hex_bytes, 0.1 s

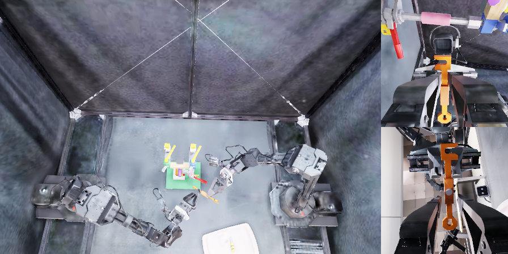R 102 1084 212, -75 0 -66, 5 100 -7, 20. L 58 1086 221, 55 4 84, -4 -100 7, 7. Camera 1256, 2 90 42, 100 -3 0

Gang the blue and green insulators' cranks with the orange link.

800800800800800800FFF800800800800800800FFF
